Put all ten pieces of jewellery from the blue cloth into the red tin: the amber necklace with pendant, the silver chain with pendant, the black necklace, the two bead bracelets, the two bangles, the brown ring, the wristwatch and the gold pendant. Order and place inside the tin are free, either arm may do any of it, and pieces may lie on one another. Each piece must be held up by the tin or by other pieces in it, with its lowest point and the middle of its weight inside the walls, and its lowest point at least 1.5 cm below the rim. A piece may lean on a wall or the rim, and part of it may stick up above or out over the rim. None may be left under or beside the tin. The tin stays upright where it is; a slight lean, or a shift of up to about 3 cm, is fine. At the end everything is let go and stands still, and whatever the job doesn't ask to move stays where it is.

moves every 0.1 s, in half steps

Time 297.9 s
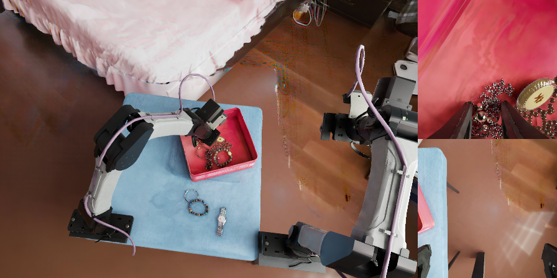C562 R594649337508588546599498486090 L508723371526591531576500435024

L501500516506494499500
L501500516506494499500
L501500516506496499500
L501500516506496499500
L501498514506496499500
L499498512504496500500
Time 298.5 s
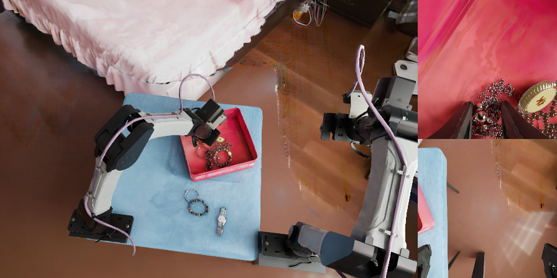C562 R594649337508588546599498486090 L508723372526591532576500435024

L501498512
L501498512
L501498512
L501498512
L501498512
L501498512
L501498510
L499498506
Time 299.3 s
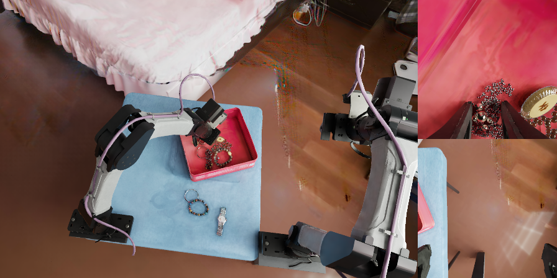C562 R594649337508588546599498486090 L508723373526591533577501436024

L498498504
hold
hold
hold
L500498500500500498518
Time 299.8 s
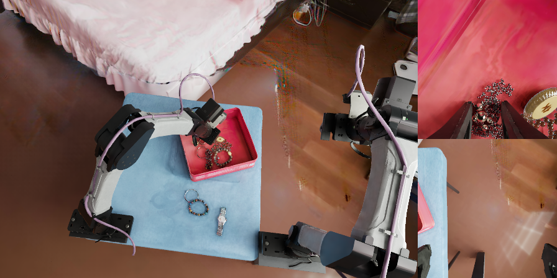C562 R594649337508588546599498486090 L508723373526591534578501437027

L500498500500500498518
L502496500500500498511
L502496498
L501484494
L501472492
L498438476
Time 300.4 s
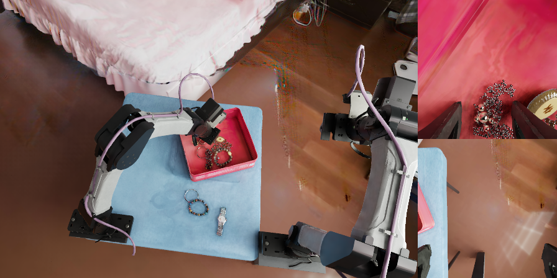C562 R594649337508588546599498486090 L508723374526591534578501437041

L493406462
L482372431
L472352406
L457372369
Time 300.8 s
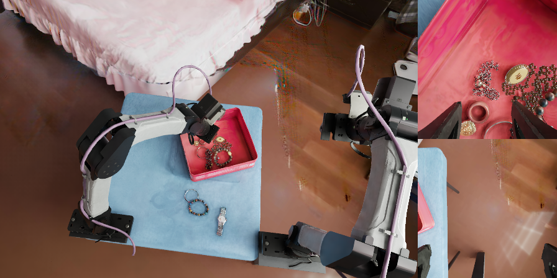C562 R594649337508588546599498486090 L506705366528589536578501438041

L443404350496500502500
L430446341495496506500
L426468340493494507500
L426484340495494506500
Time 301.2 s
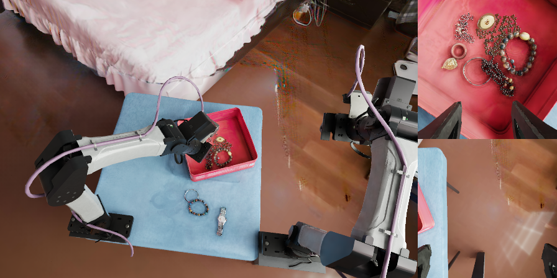C562 R594649337508588546599498486090 L498695342528590535577500437041

L426492344496492504500
L432518361498492504500
L434542379498490504500
L445572420498488504500
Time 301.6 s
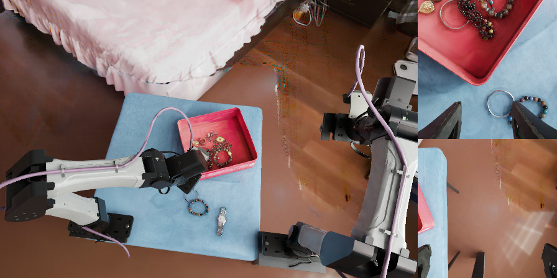C562 R594649337508588546599498486090 L491697321527590533577501436041

L460588451500488502500
L480578480502490496500
L497568494503494494500
L506546497503498492500
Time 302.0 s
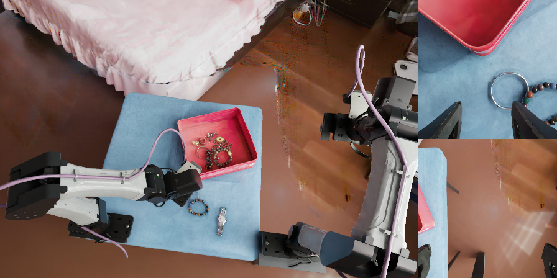C562 R594649337508588546599498486090 L485711315522592533580503440041

L508530497503500492500
L504514498503500494500
L502506496
L496506494
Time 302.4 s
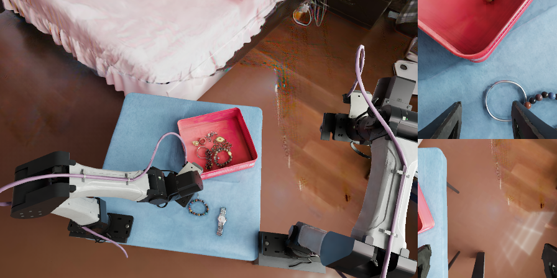C562 R594649337508588546599498486090 L487714316526590534580500441041

L489506493
L487506493
L487506493
L487506491
L485506493
L485506493
L485506493
L485506493
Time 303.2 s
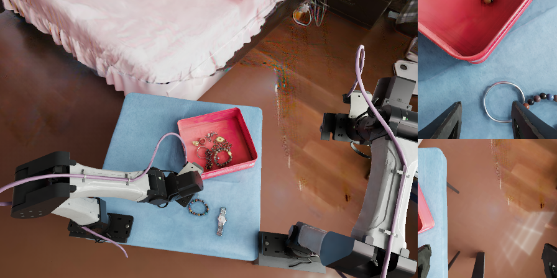C562 R594649337508588546599498486090 L487714316526590535581500441041

L485506493
L487504493
L494500495
L498496498
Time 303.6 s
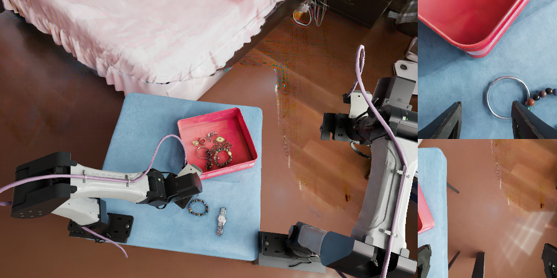C562 R594649337508588546599498486090 L486715315525591535580501440041

L498496498
L498496500
L498496500
L498496500
L498496498
L498496498
L498496500
L498496500
L498496500
L498496498
L498508496500500500495
L497520492500500500495
L497532492500500500494
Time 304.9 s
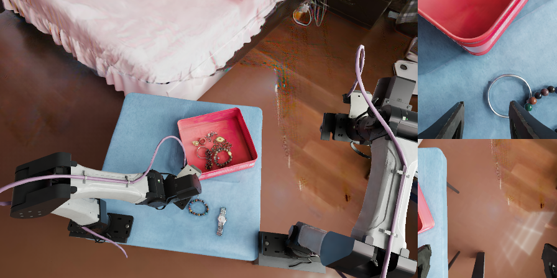C562 R594649337508588546599498486090 L485716314525590535580501440036

L502540496500500500495
L504538500
L508532501
L510522501
